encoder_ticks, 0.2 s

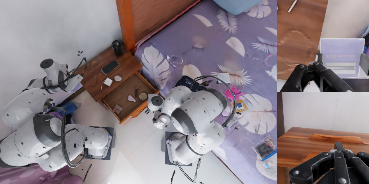R joints 40 14 -4 -165 -27 184 12, 250 -75 -7, 4 5 -100, -77 64 0, 0. L joints -8 -17 40 -152 16 138 -39, 348 515 170, 0 0 -100, -84 54 0, 70. Camera 10 18 1163, 31 1 -95, 7 -100 1
2500,2212,1999,167,1736,4139,2180,0,1962,1855,2502,313,2233,3619,1601,70

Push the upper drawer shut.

2614,2343,1902,195,1755,4243,2185,0,1962,1855,2502,313,2233,3619,1601,30
